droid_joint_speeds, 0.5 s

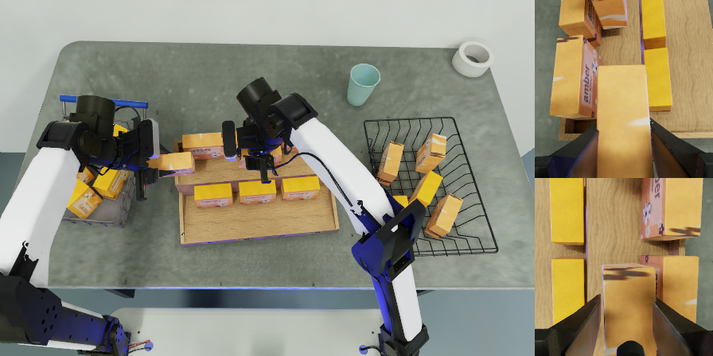R joints 39 124 127 -71 -6 -59, 389 18 172, 19 29 -94, 97 10 23, 35. L joints -4 90 81 -60 33 78, 348 190 194, 25 -55 -79, -97 -12 -22, 33. Camera -10 1 883, 43 -2 -90, 0 -100 3

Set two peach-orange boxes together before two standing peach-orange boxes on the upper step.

[0.00, 0.00, 0.00, 0.00, 0.00, 0.00, 0.78, 0.00, 0.00, 0.00, 0.00, 0.00, 0.00, 0.78]
